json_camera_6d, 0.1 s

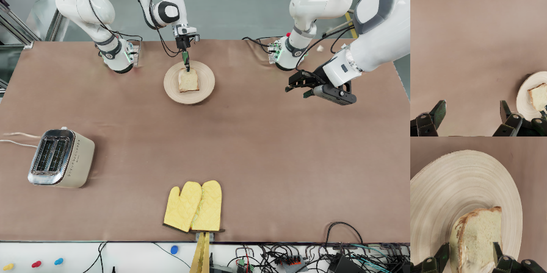R -100 -388 1057, 14 89 44, 10 43 -90, 59. L 332 -163 668, -29 18 94, -94 -22 -25, 73. Camera 938, -2 -33 -94
{"right": {"position": [-0.100, -0.388, 1.057], "rotation": [0.985, -0.172, 0.027, 0.100, 0.430, -0.897], "gripper": 0.059}, "left": {"position": [0.332, -0.163, 0.668], "rotation": [-0.161, 0.959, -0.234, -0.944, -0.219, -0.248], "gripper": 0.073}}

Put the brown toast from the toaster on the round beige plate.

{"right": {"position": [-0.113, -0.428, 1.047], "rotation": [0.987, -0.158, 0.040, 0.119, 0.528, -0.841], "gripper": 0.060}, "left": {"position": [0.304, -0.182, 0.705], "rotation": [-0.195, 0.947, -0.256, -0.906, -0.274, -0.322], "gripper": 0.073}}
